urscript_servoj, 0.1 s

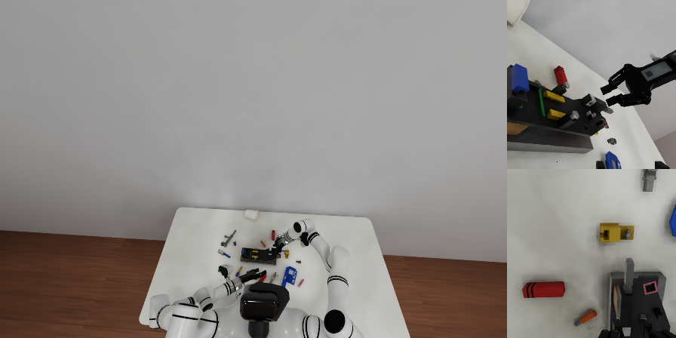R joints 62 95 -128 -45 87 68 -242, 404 -85 106, 1 35 -94, -100 7 2, 22. L joints -7 -96 159 83 -36 21 -45, 267 -1 114, 46 -79 -41, -34 -58 74, 62. Camera -51 22 1338, 66 3 -75, 4 -100 0
servoj([1.0810, 1.6664, -2.2299, -0.7784, 1.5198, 1.1807, -4.2199]) # right
rq_move(166) # right
servoj([-0.1272, -1.6751, 2.7793, 1.4407, -0.6252, 0.3721, -0.7882]) # left
rq_move(0) # left

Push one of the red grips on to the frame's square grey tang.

servoj([1.0855, 1.6509, -2.2277, -0.7949, 1.5218, 1.1918, -4.2108]) # right
